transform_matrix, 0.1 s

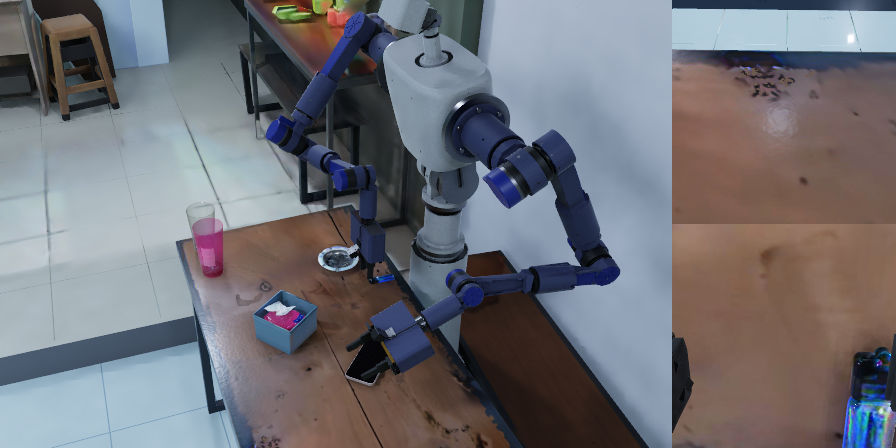R 188 24 77, 4 11 -99, -2 -99 -11, 45. L 369 425 171, 92 0 -38, 0 -100 0, 82. Camera 804 1474 1305, -28 -78 -56, -94 34 0
right matrix: 0.999 -0.018 0.041 0.188 -0.022 -0.994 0.109 0.024 0.039 -0.110 -0.993 0.077; gripper: 0.045
left matrix: 0.384 0.000 0.923 0.369 0.001 -1.000 -0.001 0.425 0.923 0.001 -0.384 0.171; gripper: 0.082

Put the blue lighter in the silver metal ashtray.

right matrix: 0.999 -0.038 0.008 0.146 -0.038 -0.999 0.038 0.007 0.007 -0.038 -0.999 0.057; gripper: 0.046
left matrix: 0.385 -0.001 0.923 0.369 0.002 -1.000 -0.002 0.425 0.923 0.003 -0.385 0.171
